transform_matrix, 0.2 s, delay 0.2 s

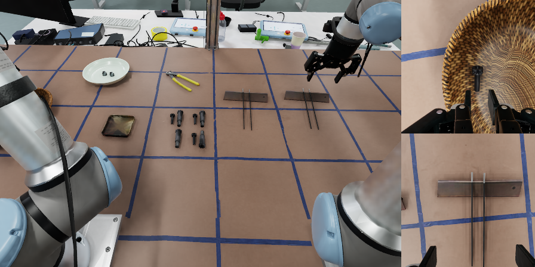R 544 -362 143, 12 -1 -99, -9 -100 0, 89. L 492 762 75, 0 1 -100, -16 -99 0, 24. Camera -90 41 591, 65 1 -76, 2 -100 1
right matrix: 0.989 -0.085 0.122 0.544 -0.085 -0.996 -0.006 -0.362 0.122 -0.004 -0.993 0.143; gripper: 0.089
left matrix: 0.987 -0.160 -0.004 0.492 -0.160 -0.987 0.005 0.762 -0.005 -0.005 -1.000 0.075; gripper: 0.024

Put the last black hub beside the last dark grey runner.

left matrix: 0.987 -0.158 -0.004 0.493 -0.158 -0.987 0.005 0.759 -0.005 -0.004 -1.000 0.073
